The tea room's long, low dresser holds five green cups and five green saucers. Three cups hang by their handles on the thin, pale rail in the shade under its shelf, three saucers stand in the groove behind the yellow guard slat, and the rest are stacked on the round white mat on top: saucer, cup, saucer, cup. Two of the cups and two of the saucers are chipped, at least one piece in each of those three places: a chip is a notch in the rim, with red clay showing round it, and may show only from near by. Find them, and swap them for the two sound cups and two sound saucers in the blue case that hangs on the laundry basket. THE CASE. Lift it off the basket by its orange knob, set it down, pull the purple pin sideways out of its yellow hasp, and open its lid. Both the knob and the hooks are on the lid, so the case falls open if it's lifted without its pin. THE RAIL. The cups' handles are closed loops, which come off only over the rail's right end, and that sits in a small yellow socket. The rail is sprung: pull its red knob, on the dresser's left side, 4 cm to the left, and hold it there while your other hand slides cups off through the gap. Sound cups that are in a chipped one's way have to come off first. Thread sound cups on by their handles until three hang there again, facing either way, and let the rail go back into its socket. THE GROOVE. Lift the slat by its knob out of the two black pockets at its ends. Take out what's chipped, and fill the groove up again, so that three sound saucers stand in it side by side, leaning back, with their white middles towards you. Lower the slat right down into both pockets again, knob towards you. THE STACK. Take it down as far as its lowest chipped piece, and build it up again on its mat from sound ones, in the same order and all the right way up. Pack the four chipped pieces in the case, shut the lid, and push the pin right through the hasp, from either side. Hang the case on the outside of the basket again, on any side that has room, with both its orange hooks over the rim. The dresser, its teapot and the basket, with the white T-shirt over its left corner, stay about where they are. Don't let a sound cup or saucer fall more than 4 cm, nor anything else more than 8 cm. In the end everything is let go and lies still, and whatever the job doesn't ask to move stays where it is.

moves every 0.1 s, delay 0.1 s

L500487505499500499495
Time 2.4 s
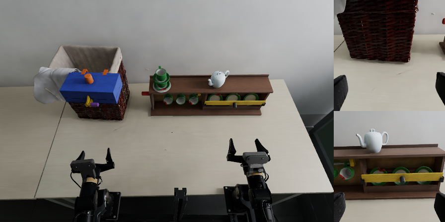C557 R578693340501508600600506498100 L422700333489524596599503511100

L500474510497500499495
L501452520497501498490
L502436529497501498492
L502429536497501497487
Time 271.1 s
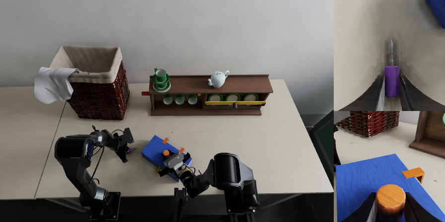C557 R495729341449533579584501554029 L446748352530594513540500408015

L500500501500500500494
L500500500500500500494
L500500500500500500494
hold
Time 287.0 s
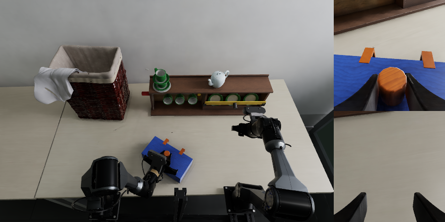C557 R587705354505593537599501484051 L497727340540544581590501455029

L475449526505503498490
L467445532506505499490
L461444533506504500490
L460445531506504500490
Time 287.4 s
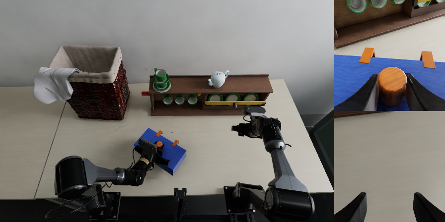C557 R587705354505593537599501484051 L488715348542545579589499454029

L459445528506502500490
L458444527506500500490
L459440525507498500490
L458436524507496500490
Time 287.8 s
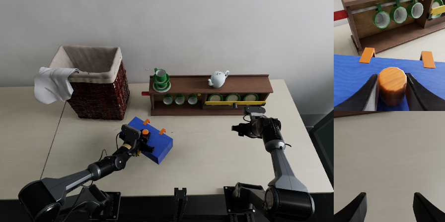C557 R587705354505593537599501484051 L472701357542546579589498454029

L457434521507493500490
L457433519506491500490
L456432517506488500490
L455431515505486499490
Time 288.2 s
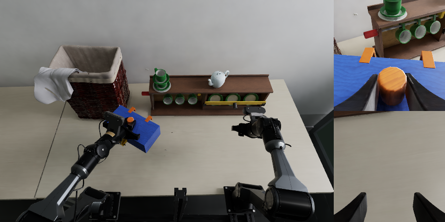C557 R587705354505593537599501484051 L458685363536545582592500460029

L455429514506484499490
L456427513507484498490
L456426513507484498490
L457426514507484499490
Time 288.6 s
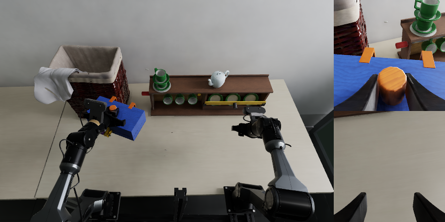C557 R587705354505593537599501484051 L442668367520547586597501476029

L458429516505484499490
L457431518503484500490
L460438519499486501490
L465443519496487501490
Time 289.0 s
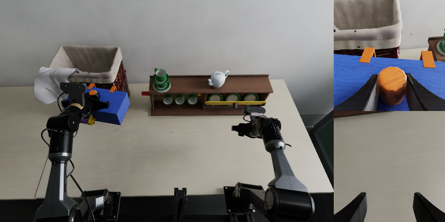C557 R587705354505593537599501484051 L427649372504549587600502494029

L476456519496491501490
L485468520497493501490
L494480524500497501490
L500488527503499500490
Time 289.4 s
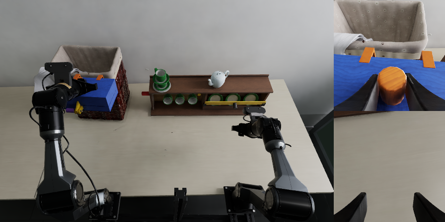C557 R587705354505593537599501484051 L418640378494558581600503505029

L505490530506500500490
L508490531507501500490
L508486529509501500490
L507482525510501501490
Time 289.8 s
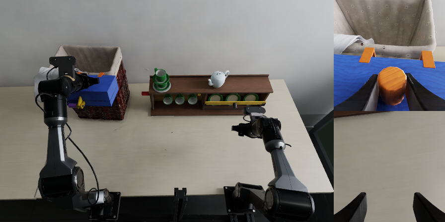C557 R587705354505593537599501484051 L418644386493562578600503506029

L506479517510501501490
L506477510510501501490
L506476506510501501490
L506476505510501501490
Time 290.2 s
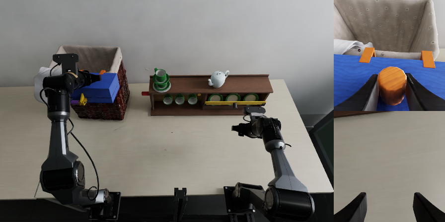C557 R587705354505593537599501484051 L418645390493562578600503507029

L506476505510502500490
L505476505510502500490
L505480504508502500490
L504486502506501500490
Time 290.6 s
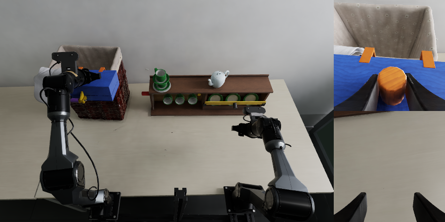C557 R587705354505593537599501484051 L418642391492558581600504507029

L504493500503501500490
L502496499
L501499498
hold
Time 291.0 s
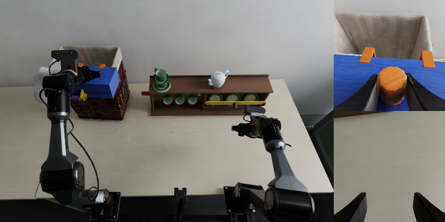C557 R587705354505593537599501484051 L419639392493555583600504506029

hold
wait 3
L500503505
L500504511498500500490
L501507514
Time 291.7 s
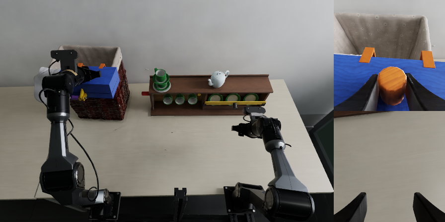C557 R587705354505593537599501484051 L419639392493555583600504506029

L501510516497500501490
L500514511496499501490
L499515507497499501490
L497515502
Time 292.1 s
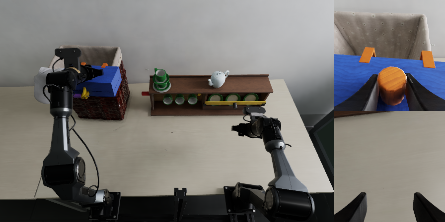C557 R587705354505593537599501484051 L420642396494557582600504505029

L495516499
L495514497501498501490
L495513497502499501490
L495516498502499501490
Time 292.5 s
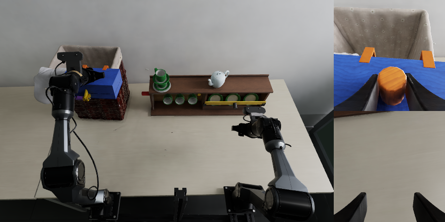C557 R587705354505593537599501484051 L420645395494556583600503506029

L496519499502499501490
L496521499501499501490
L496523499501499500490
L496521500
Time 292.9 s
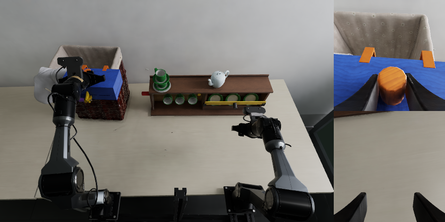C557 R587705354505593537599501484051 L420646395493549587600502506029

L496520501496499501490
L496519501494500501490
L496518500494500501490
L496518500494500501490
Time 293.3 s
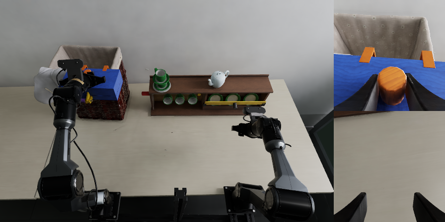C557 R587705354505593537599501484051 L420647395493546589600502507029

L496518501494500502490
L496517500494500502490
L497516500494500502490
L497516500494500502490
L497515500494500502490
L497515500495500501490
L497514500495500501490
L498513500495500501490
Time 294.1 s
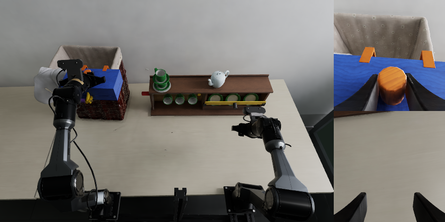C557 R587705354505593537599501484051 L420647394494546589600501506029

L498513500495500502490
L498511501496500501490
L498510501497500501490
L498508500497500501490
L498507499
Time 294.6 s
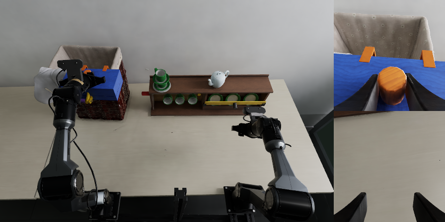C557 R587705354505593537599501484051 L420648394494547588600501507029

L500504499
hold
hold
hold
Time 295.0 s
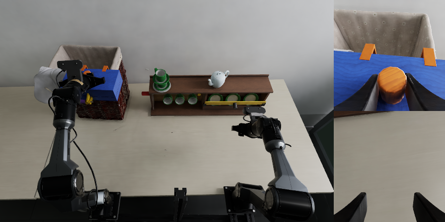C557 R587705354505593537599501484051 L419648394493547588600501507029

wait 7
L502497501496500501490
L503492502494500501490
L503488502492500502490
L502484503492500502490
L503482503493500501490
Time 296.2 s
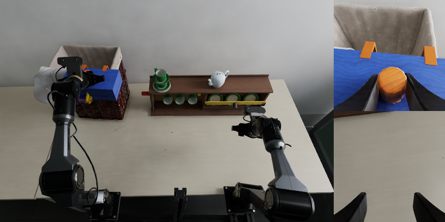C557 R587705354505593537599501484051 L419648395492555583600503507029

L504480504494500500490
L506470500501500498490
L507472499505501498490
L506477498509500498490
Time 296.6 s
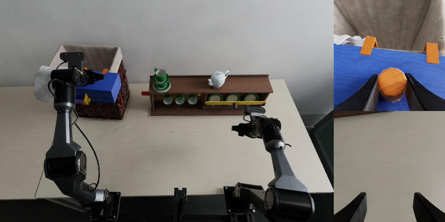C557 R587705354505593537599501484051 L417652396490569572600507507029

L506481497511500498490
L506485497513500498490
L506488498514501498490
L507490499514501498490
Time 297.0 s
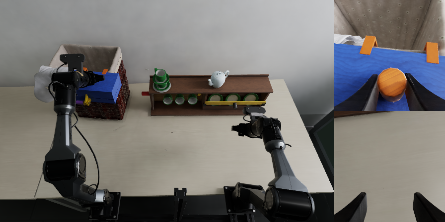C557 R587705354505593537599501484051 L417653395490566574600506508029

L506492499513501498490
L506492501510501497490
L506492501507500497490
L506491501506500496490
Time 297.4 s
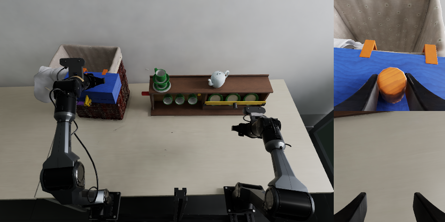C557 R587705354505593537599501484051 L418653395490559580600507507029

L506491500505500496490
L505491500504500496490
L506491500504500496490
L506491500504500496490
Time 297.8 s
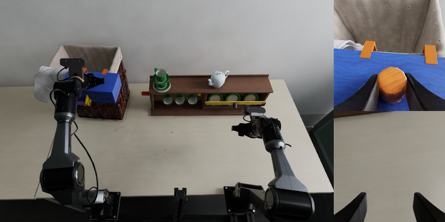C557 R587705354505593537599501484051 L418652395490558581600507507029

L506491500504499496490
L506491500504499496490
L505492500504499496490
L505493499503499496490
L504493500503499496490
L503493500502499497490
L503494500502499497490
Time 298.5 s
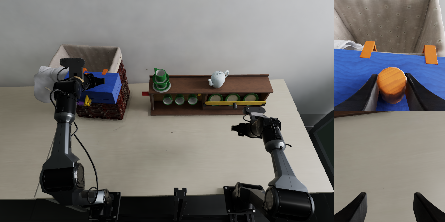C557 R587705354505593537599501484051 L418652395490558581600507507029

L503494500502499497490
L503494500502499497490
L502494500
L502494500
L502494501
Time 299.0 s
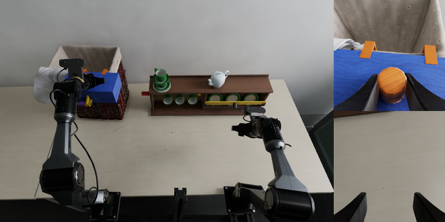C557 R587705354505593537599501484051 L418653395490558581600504509029

L502494501
L502494500
L502494500
L502495501
L502495501
L502495500
L501495500
L501495501
L501496501
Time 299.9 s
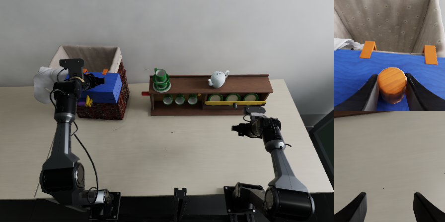C557 R587705354505593537599501484051 L418653394491559581600504508029

L500496501
L500496501
L500496501
L500496501
L500496501
L500496501
L500497501
L500497500
L500497500
L499497500
L500497500
L500497500
L500497501501500500528
L499498501501500500528
L499499500501500500522
L496510498497499500500
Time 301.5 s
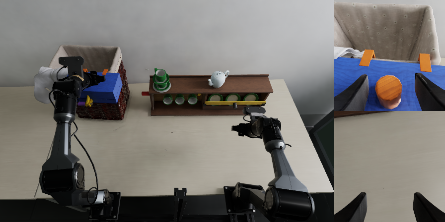C557 R587705354505593537599501484051 L419648395492554584600503507054

L496515498494499501500
L496515498495499501500
L496513499495499501500
L498503489496499500500
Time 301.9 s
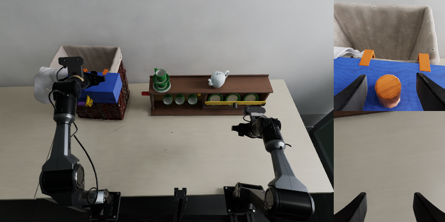C557 R587705354505593537599501484051 L419649395492555583600503507055

L500491478
L502481468
L503473463
L503475469
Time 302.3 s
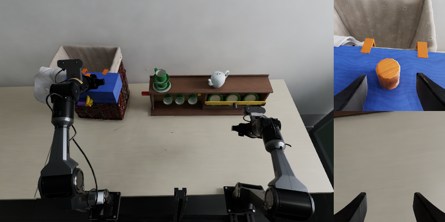C557 R587705354505593537599501484051 L420648388492558581600503508055

L502479476
L501487486
L500492493
L500495497
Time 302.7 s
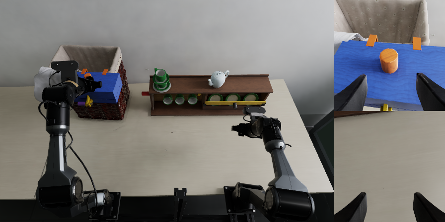C557 R587705354505593537599501484051 L420643381492558581600503508055

L500495498
L500495498
L500495498
L500495498
L500496499
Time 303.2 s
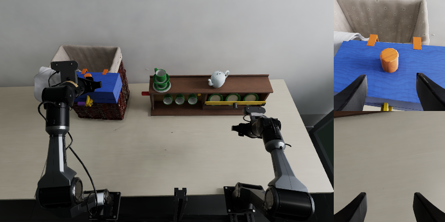C557 R587705354505593537599501484051 L420642381492558581600503508055

L501498500
hold
hold
hold
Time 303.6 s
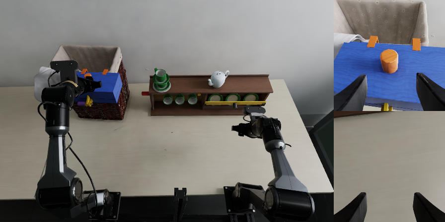C557 R587705354505593537599501484051 L420642381491557581600504508055

hold
hold
hold
hold
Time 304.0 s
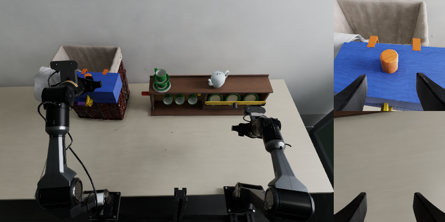C557 R587705354505593537599501484051 L420642381491557581600504508055

hold
hold
hold
hold
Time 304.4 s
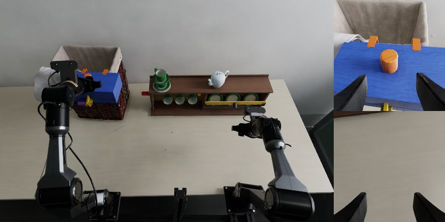C557 R587705354505593537599501484051 L420642381491557581600504508055

hold
hold
hold
hold
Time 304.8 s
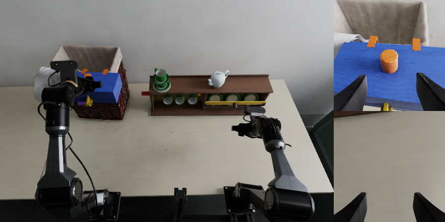C557 R587705354505593537599501484051 L420642381491557581600504508055

done
